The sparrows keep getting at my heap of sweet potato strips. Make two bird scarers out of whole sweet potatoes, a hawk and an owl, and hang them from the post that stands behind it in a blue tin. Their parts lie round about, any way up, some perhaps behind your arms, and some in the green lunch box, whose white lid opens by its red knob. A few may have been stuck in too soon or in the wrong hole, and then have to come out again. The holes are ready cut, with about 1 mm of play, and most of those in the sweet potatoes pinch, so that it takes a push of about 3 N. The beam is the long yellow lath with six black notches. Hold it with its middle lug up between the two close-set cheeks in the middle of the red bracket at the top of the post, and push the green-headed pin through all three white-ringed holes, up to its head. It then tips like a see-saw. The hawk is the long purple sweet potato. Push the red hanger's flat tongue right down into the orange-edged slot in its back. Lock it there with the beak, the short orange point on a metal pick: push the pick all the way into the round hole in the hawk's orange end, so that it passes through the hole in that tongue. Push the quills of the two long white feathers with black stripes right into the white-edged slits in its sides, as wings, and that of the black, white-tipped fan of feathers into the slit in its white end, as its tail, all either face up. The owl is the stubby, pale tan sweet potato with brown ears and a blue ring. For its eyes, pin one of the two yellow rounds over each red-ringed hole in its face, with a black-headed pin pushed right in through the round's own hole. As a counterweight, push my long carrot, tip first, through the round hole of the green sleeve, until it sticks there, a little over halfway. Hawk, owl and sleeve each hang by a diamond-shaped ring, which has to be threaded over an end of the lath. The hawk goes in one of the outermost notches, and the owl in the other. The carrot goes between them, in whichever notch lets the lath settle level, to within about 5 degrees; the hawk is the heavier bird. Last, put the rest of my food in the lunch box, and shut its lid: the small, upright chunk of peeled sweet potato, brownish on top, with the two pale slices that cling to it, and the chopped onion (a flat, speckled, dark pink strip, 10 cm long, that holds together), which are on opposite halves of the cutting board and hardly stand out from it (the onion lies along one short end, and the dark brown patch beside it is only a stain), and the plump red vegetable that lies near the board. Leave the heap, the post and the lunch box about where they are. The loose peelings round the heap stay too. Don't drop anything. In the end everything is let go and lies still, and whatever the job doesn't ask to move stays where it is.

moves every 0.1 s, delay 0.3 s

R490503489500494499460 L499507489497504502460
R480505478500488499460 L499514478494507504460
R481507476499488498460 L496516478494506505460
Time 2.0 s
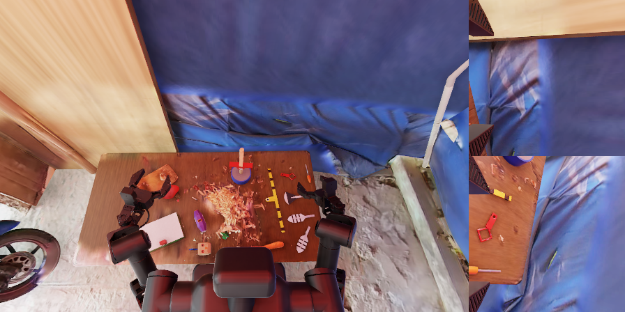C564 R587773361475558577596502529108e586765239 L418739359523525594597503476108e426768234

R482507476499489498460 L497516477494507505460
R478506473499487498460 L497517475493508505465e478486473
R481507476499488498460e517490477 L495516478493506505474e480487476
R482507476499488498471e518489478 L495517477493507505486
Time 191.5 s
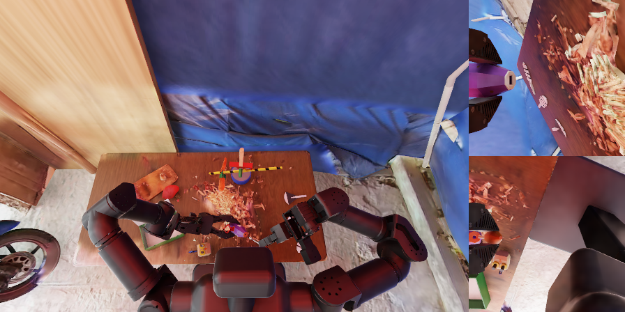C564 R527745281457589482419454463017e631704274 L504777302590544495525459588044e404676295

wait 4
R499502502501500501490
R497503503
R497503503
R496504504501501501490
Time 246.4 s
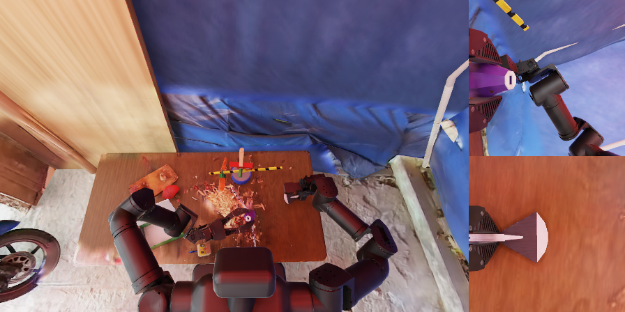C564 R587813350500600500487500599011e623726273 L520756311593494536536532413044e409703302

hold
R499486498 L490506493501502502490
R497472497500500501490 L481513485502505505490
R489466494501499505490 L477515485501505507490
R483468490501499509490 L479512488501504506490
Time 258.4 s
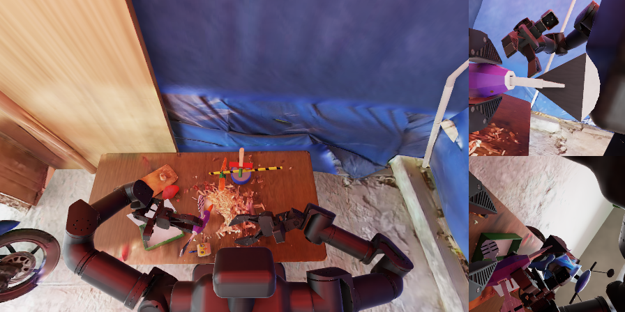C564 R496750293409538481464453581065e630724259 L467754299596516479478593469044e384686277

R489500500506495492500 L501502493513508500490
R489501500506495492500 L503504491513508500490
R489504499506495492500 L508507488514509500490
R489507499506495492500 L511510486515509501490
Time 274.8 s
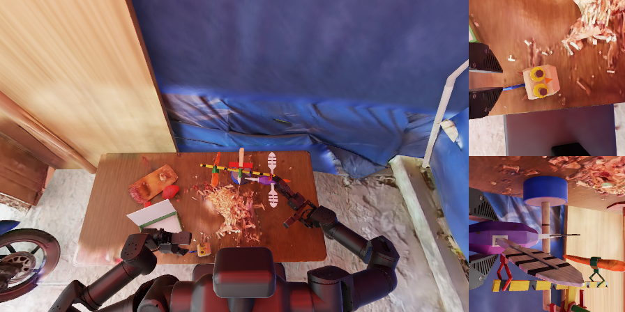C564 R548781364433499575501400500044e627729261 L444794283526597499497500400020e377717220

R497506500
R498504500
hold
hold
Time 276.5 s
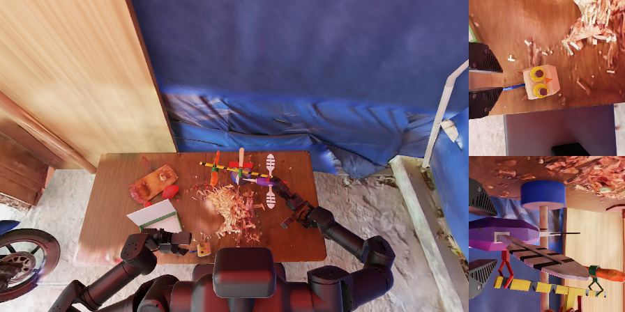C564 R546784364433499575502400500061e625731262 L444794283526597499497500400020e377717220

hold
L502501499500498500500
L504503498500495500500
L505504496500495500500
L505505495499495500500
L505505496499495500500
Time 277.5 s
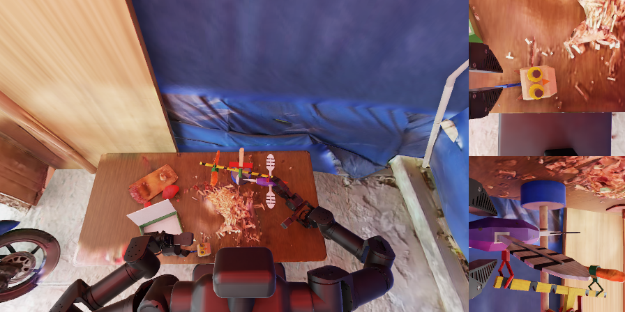C564 R546784364433499575502400500061e625731262 L446797282526597502506500400020e377718220

L504503497500497500500
L504504498499498500500
L504506499500498500500
L504507499500498500500e502506499
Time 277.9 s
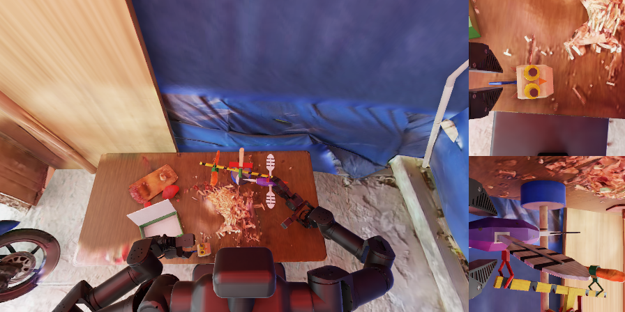C564 R546784364433499575502400500061e625731262 L448799280526597503513500401020e378720219

L503507498500497500500
L503505498
L502505499
L502506500
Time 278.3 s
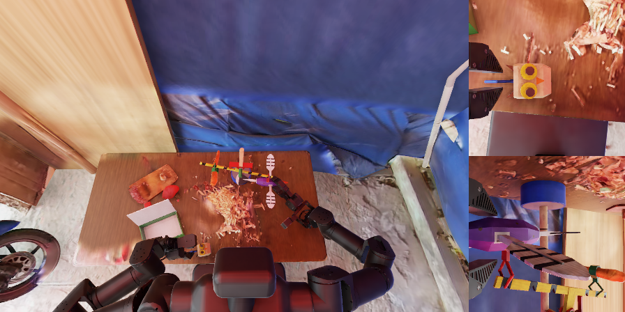C564 R546784364433499575502400500061e625731262 L449801280525597504516500401020e378721220

L501507500
L501508500
L501505500
L500502500499500499480
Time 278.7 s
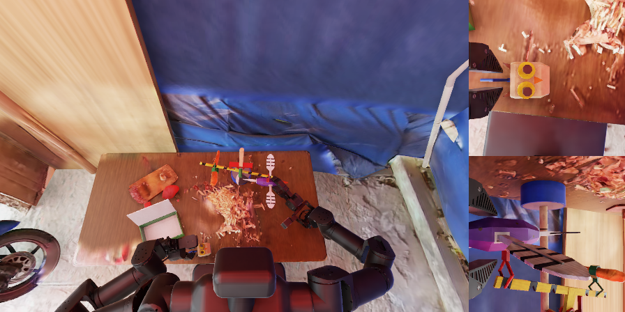C564 R546784364433499575502400500061e625731262 L450803280525597505518500402020e379722220

L500501500499500500480
L499501500500500500486
hold
hold
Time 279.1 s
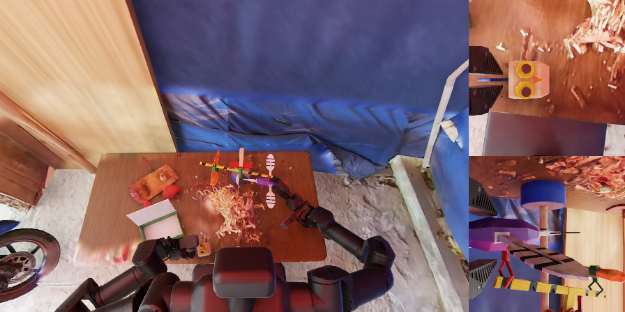C564 R546784364433499575502400500061e625731262 L451804280526597504517500402009e379723221

hold
hold
hold
hold
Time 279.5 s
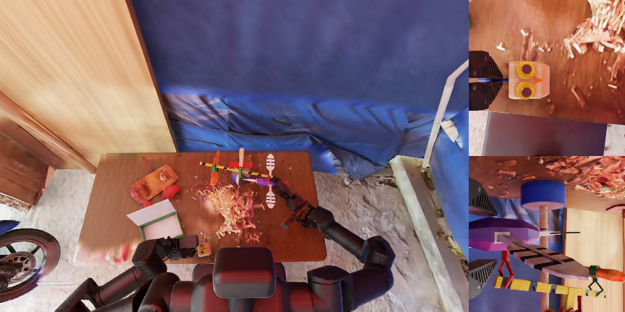C564 R546784364433499575502400500061e626731261 L451804280526596504517500401005e379723222

hold
R510501490 L500486502500500501496
R520501479 L500472505501501502496
R524502475 L502467518504506504496
R521502476 L502470526506509506496
R515502481 L501477524506508506496
R515502482 L502478525506508506496
R516501481 L502477529506509508496
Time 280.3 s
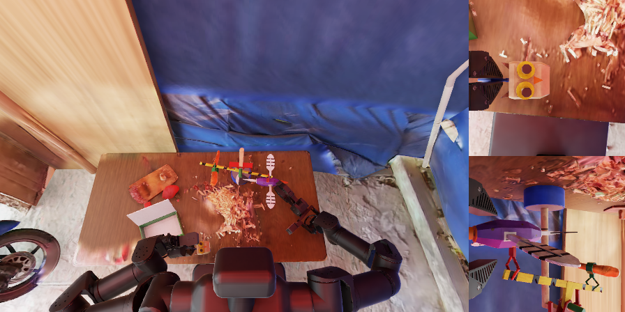C564 R552784357433498575502400500061e629727258 L451796283522597505513502401005e377721229

R517502481 L501476532507510509496e504504542
R516502481 L501474535508511510496e508507544
R516501480 L501472538508513511496e510507545
R516502481 L501473537508512511496e510503541
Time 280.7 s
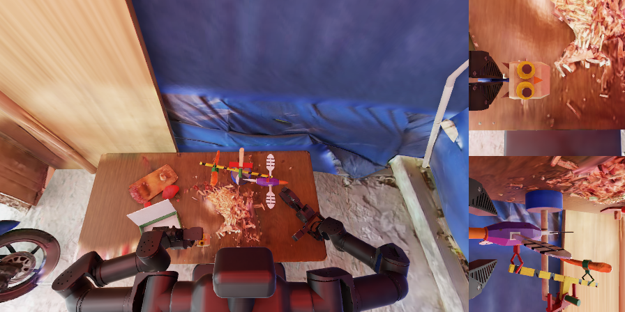C564 R558784349433498575502400500061e632722254 L451788291515598510503509400005e376718244

R509502488 L501475536508512511496
R503501495 L501477533507511510496
L500480528506509508496
L500480528506509508496
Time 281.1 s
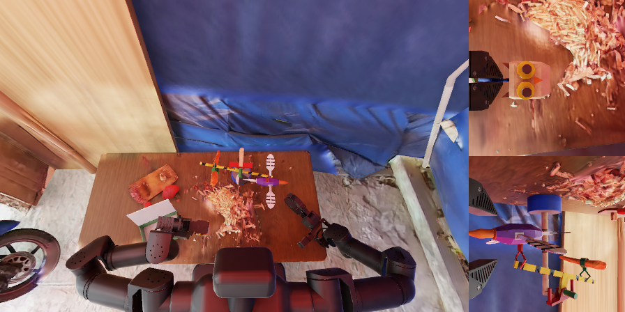C564 R563784342434499575502400500061e634718252 L452779304504598518487518403005e380721258

L500478530507511509496
L501483524506508507496e503485518
L500483523507509508496e503482518
L500480526508512511496
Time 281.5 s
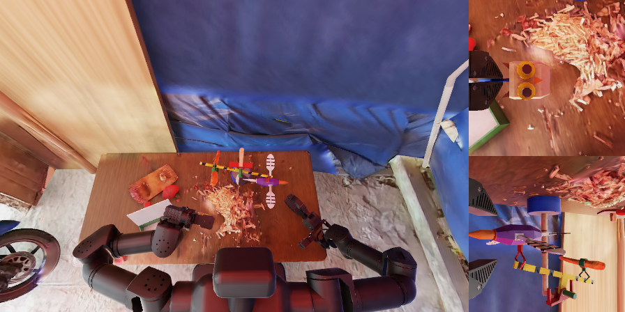C564 R564784342433499575502400500061e635718251 L453771315496596526470524408005e383719268

L499478530509513512496
L499478529509513512496
L499479528509513512496
L500479528509513512496
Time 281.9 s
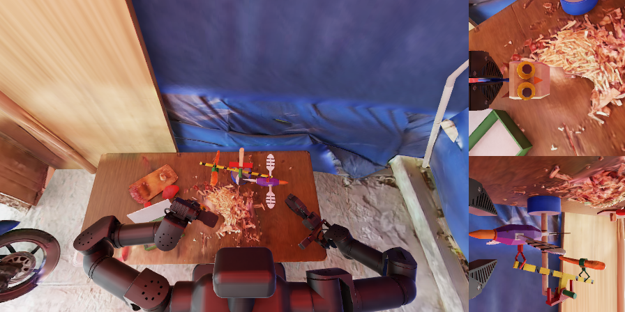C564 R564784342433499575502400500061e635717251 L453764325488592537453528416005e385714275

L500479528509513511496e501480508
L500479527509514511496e500478506
L498480525509513512496
L498482523509513512496
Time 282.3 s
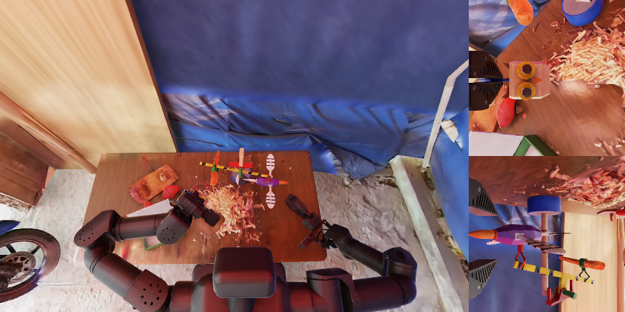C564 R564784342433499575502400500061e635717251 L454757336482584551433528431005e386710279

L499483522509513512496
L498484521509513512496
L498484520509513512496
L498484520509513512496e497487497
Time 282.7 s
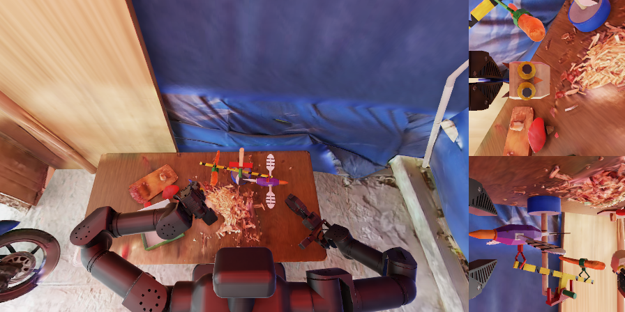C564 R564784342433499575502400500061e635717251 L454750346481574565417523450005e386704280

L498484520509513512496e497487496
L497485519509512512496
L497488515508512512496
L497489513508513512496
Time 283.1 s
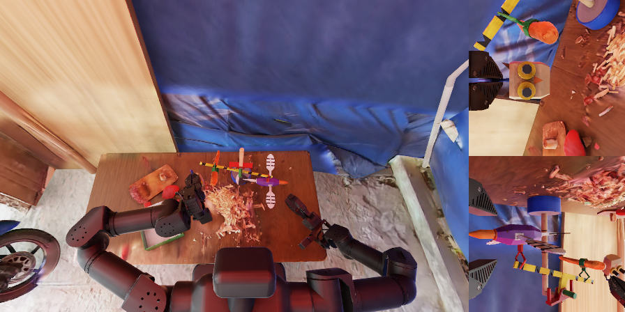C564 R564784342433499575502400500061e635717251 L454744354484561577406513470005e385700279

L497491510508513511496
L497494507508512511496
L498496504508513512496
L498496503508513512496
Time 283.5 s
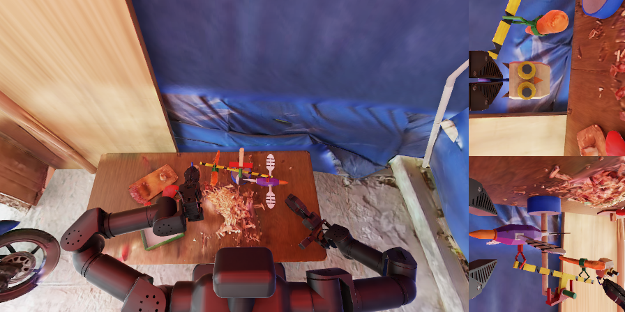C564 R564784342433499575502400500061e635717251 L454740360491549587401500490005e383698276

L497496503508512511496
L498497503508512511496
L499498502507511509496
L500498501505509508496
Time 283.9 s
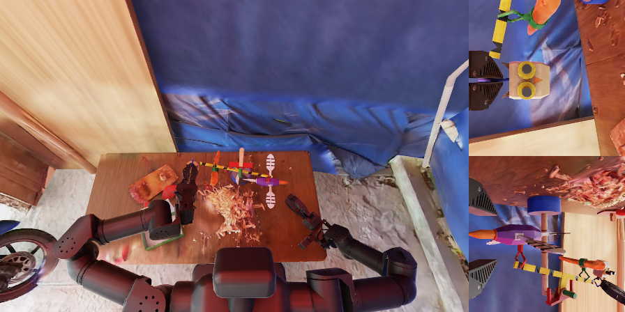C564 R564784342433499575502400500061e635717251 L454738362501537593402483507005e380698270

L504500500503505505496
L507501500502502502496
L509501500501502501496
L508502500501502501496
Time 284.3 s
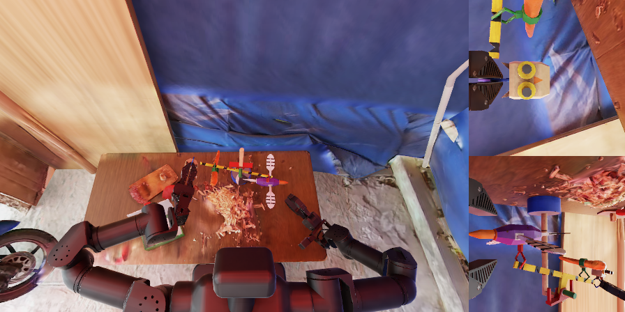C564 R564784342433499575502400500061e635717251 L454738363510529595407470519005e378699265

L507501500
L506502500501501501496
L505500500
L502500500
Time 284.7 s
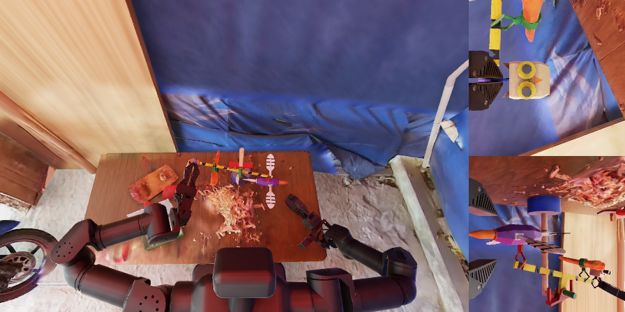C564 R564784342433499575502400500061e635717251 L457739363512527595408468521005e378699267

hold
hold
hold
hold
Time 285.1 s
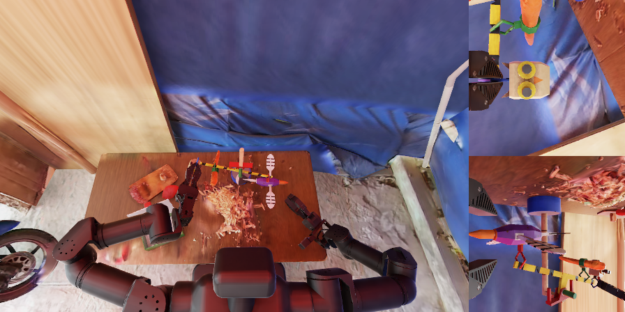C564 R564784342433499575502400500061e635717251 L458739363513527595408467522005e380700269

L505500500500497500496
L509502499498493501496
L514504499498494500496
L512501500500496500496
L509503500500497500496
L505501500
L504501500500498500496
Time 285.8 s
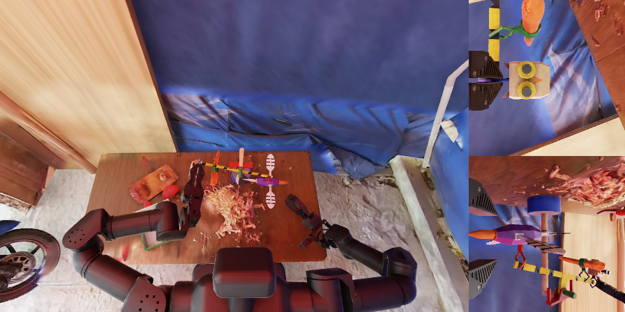C564 R564784342433499575502400500061e635717251 L461740363505528596407466515005e384700277

L505501500500497500496
L509502500500498499496
L507502500500498499496
L503501500
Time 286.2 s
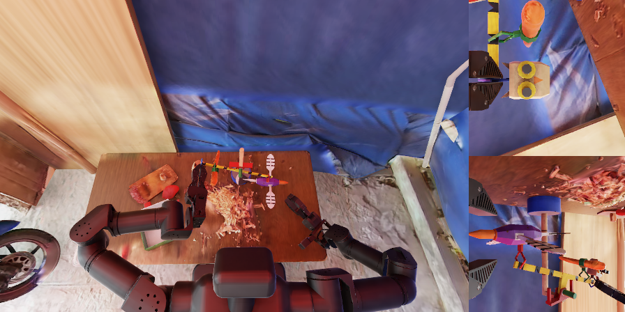C564 R564784342433499575502400500061e635717251 L463741362501528596407466511005e387701281

hold
hold
hold
L500505500499498493496
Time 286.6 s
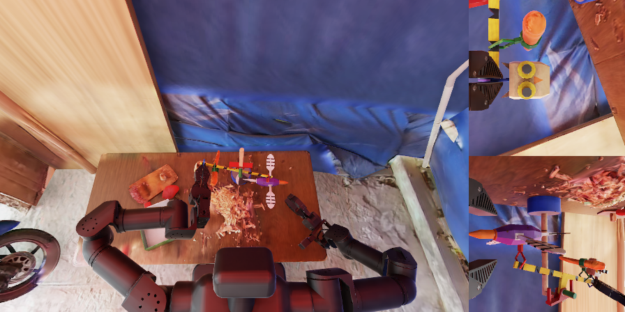C564 R564784342433499575502400500061e635717251 L466741362499528596406467509005e389702284

L500510500499498486496
L499515500499498484496
L499517499499498484496
L500518499498498486496
L499519499498498488496
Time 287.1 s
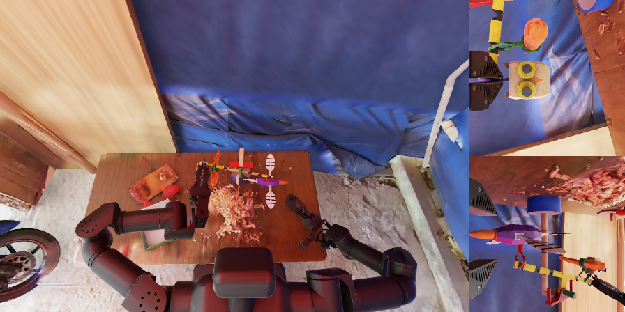C564 R564784342433499575502400500061e635717251 L466743363501529596403479508005e388704282

L500519500499499492496
L500520499499500496496
L500514498
L501511499
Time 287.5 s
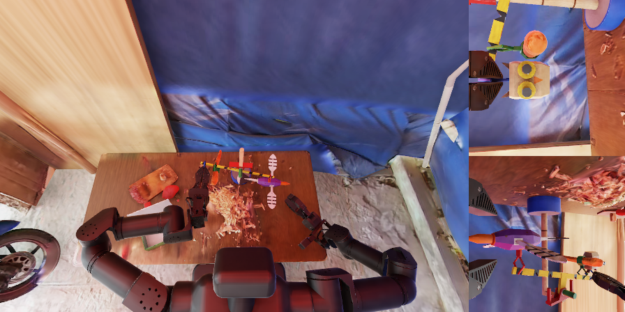C564 R564784342433499575502400500061e635717251 L466749363505529595400498505005e386708279

L501511500
L501512499
L501509499
L501507500
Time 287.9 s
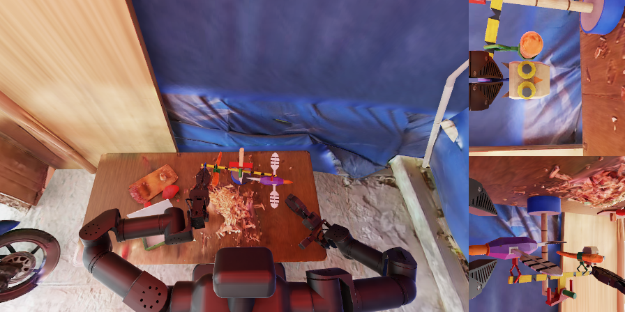C564 R564784342433499575502400500061e635717251 L466753363505530595400501505005e386711278

L501508500
L501510499
L502511499
L501508499
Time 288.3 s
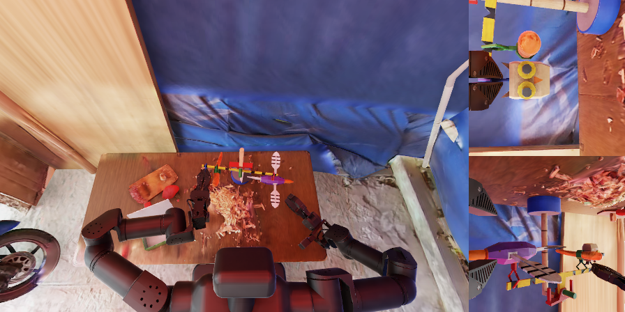C564 R564784342433499575502400500061e635717251 L467756363505530595400501505005e387712279

L500505499e499504496
L500503499e498503496
L500502499
hold
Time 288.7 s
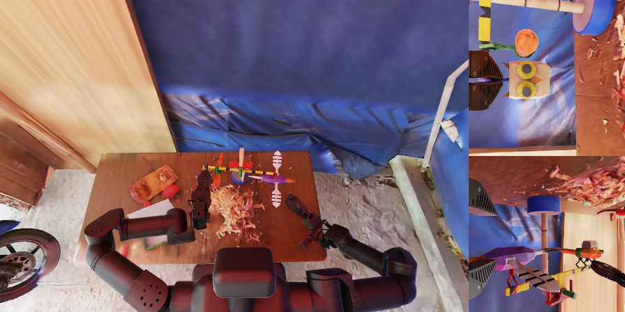C564 R564784342433499575502400500061e635717251 L467758363505530595400501505005e388713279

hold
hold
L500501500499501500518
L500501500499501500518
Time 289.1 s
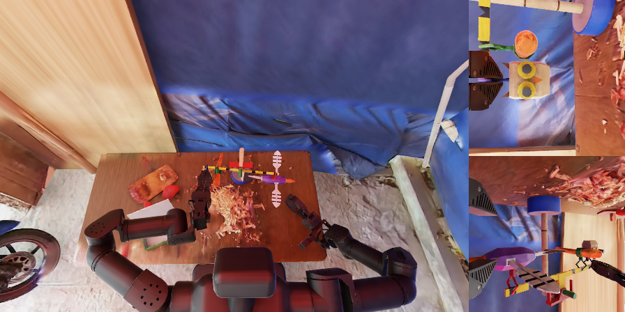C564 R564784342433499575502400500061e635717251 L468759363505530595400501505005e388714279

L499500500500500500515
L500499500500500500506
hold
hold
hold
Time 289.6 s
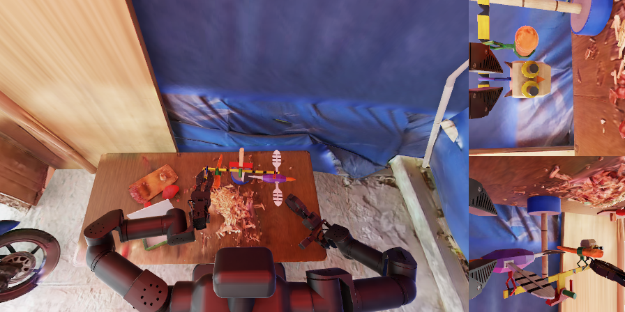C564 R564784342433499575502400500061e635717251 L467759363506531595400501506020e387714278

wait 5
L499497490
L498494480
L494496481498499499500
L489499487496498498500
L477501491493495497540
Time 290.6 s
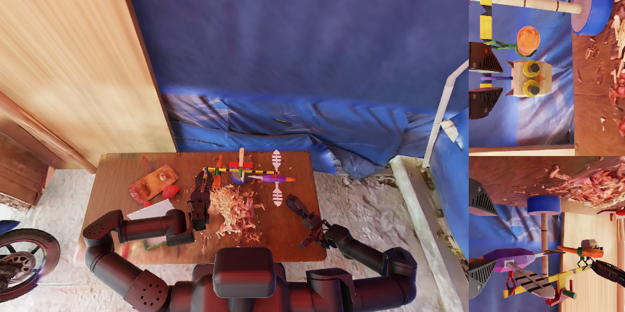C564 R564784342433499575502400500061e635717251 L467758361506531595400501506021e386713277

L468501493490494496540
L475498497493495497533
L475498499494495497515
L470503497490494496506
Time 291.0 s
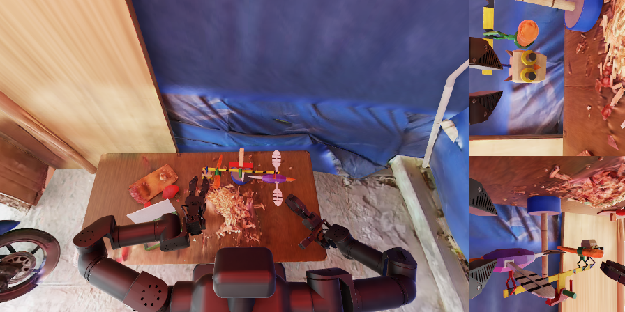C564 R564784342433499575502400500061e635717251 L459759355502539592400504500039e382711271

L470501498492493497500
L470500500493493497500
L467506498490493496500
L468504500492494497500
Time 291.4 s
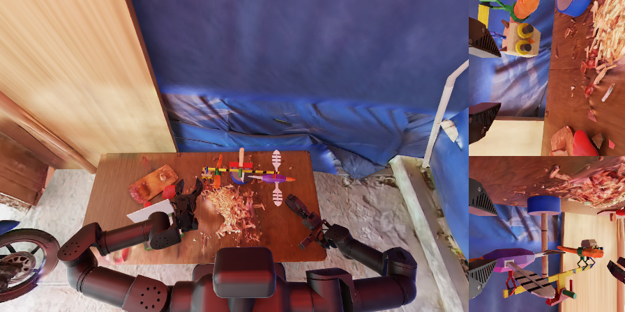C564 R564784342433499575502400500061e635717251 L448760354497551586401508491062e378706263

L469505501493494497500
L466509499491493496500
L468507500492493497500
L468508500492493497500
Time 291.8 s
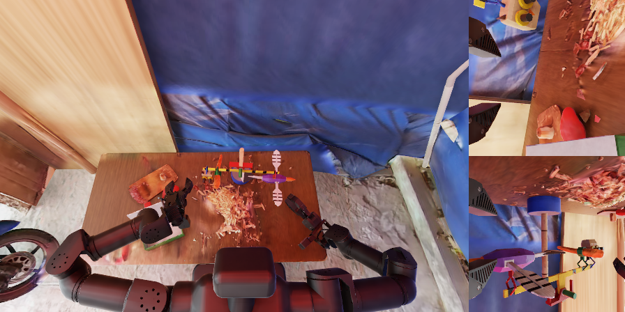C564 R564784342433499575502400500061e635717251 L436763353492563578402511482063e375703257

L467511498490493496500
L467509499491493497500
L467509500492493497500
L466513499491493496500
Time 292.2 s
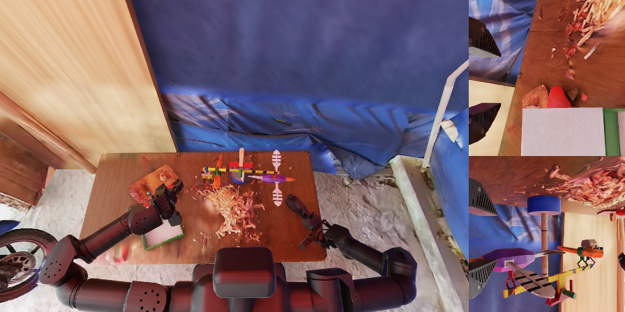C564 R564784342433499575502400500061e635717251 L424767352489573567405512471063e374701253

L466512499491493497500
L467512499491493497500
L467514499491493497500
L467514499491493497500
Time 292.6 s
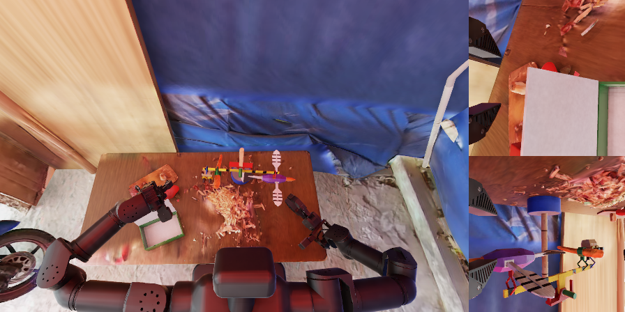C564 R564784342433499575502400500061e635717251 L411772351487583555409512461063e374700252

L469516499491493496500
L468518498491493496500
L467519497491493497500
L468521496490493497500e505510517
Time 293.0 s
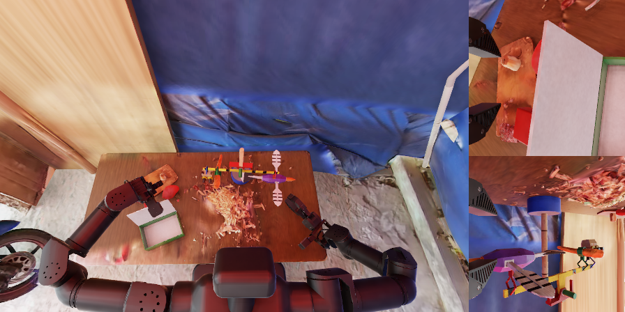C564 R564784342433499575502400500061e635717251 L399778350486590542413510451063e374700254

L469523496490493497500e507512520
L471523496491493496500
L480514498494495498500
L484511499495496499500
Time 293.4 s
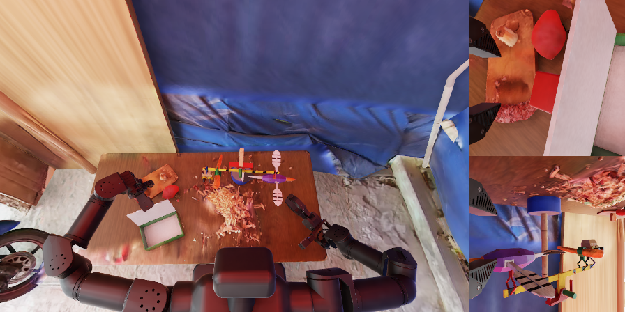C564 R564784342433499575502400500061e635717251 L387785350487595529418506443063e376702260

L486512497495497498500
L485512497495496498500
L487510498496497499500
L491509499497498499500
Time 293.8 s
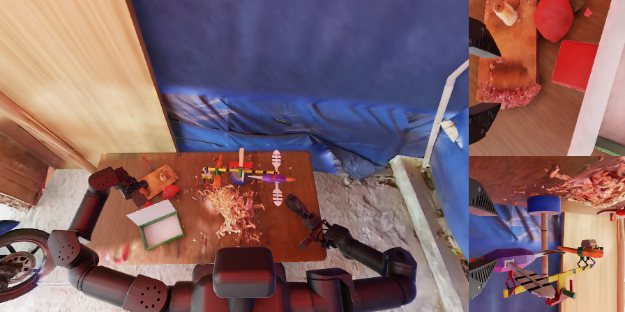C564 R564784342433499575502400500061e635717251 L379790349489597519422503437063e379704266

L492507498498498499500
L493506498498498500500
L494506498497499500500
L494507499497499499500
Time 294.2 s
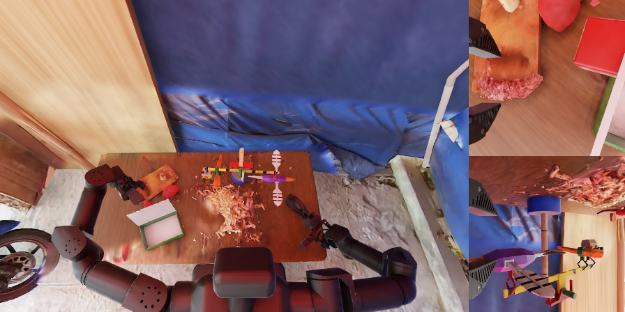C564 R564784342433499575502400500061e635717251 L374793349490598514424502435063e381706271

L494506499
L496503500
L499502500
L500501500
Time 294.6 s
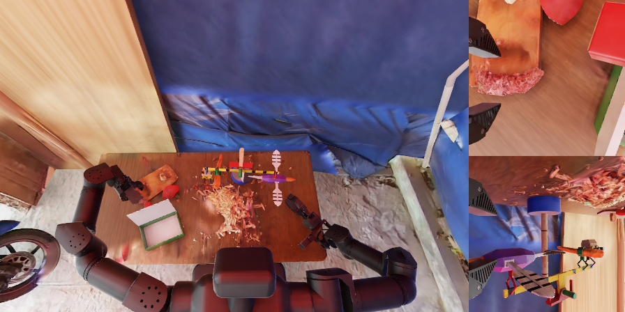C564 R564784342433499575502400500061e635717251 L372795348491599511425500433063e382706274

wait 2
L500504499
L501507498499499500500
L502507498
L502508498
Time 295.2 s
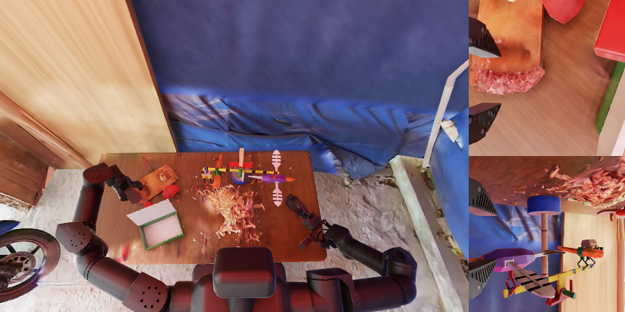C564 R564784342433499575502400500061e635717251 L371796348491599511426501433063e383707274

L502508497
L502507497
L501508497
L501509497
